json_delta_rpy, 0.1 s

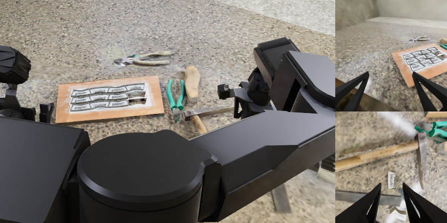R 489 -319 54, -11 32 -94, 95 30 -1, 49. L 442 213 68, 93 -2 -36, -2 -100 2, 99. Camera -195 -264 803, 67 13 -73, 19 -98 0

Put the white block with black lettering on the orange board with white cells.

{"right": {"position": {"x": 0.0, "y": 0.9, "z": -6.6}, "rotation": {"roll": 0.2, "pitch": 0.0, "yaw": -0.1}, "grip": 0.50}}
